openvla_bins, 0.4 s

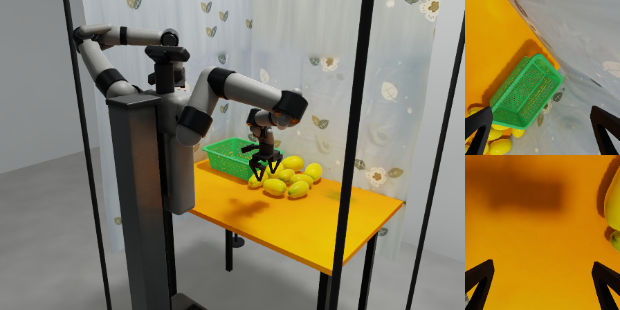R 131 77 1459, 2 93 36, 64 -29 71, 89. L -220 -258 1546, 1 54 84, -10 -84 54, 90. Camera 720, 0 -94 -34

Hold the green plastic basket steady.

128 128 128 128 128 128 252 153 166 213 146 121 171 253
